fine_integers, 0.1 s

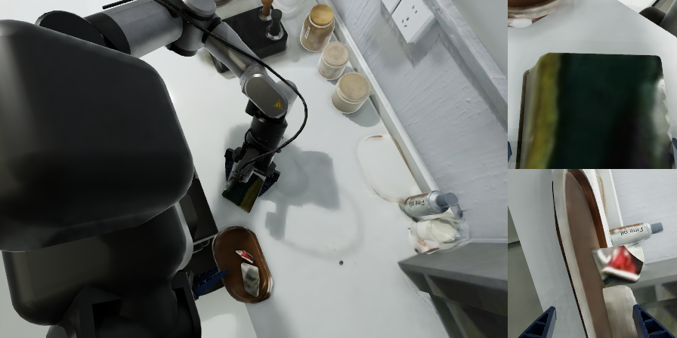R 63 -199 6, 99 12 -7, 9 -22 97, 50. L 208 -2 15, -53 -47 -71, -66 75 0, 99. Camera 174 -158 825, 9 23 -97, 93 -37 0
6289,-19868,628,13837,12343,14248,4969,20774,-174,1469,8471,-22274,3481,9881

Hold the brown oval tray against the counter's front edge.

5090,-20097,504,15583,11826,14562,5042,20755,-147,1475,8447,-22276,3461,10100
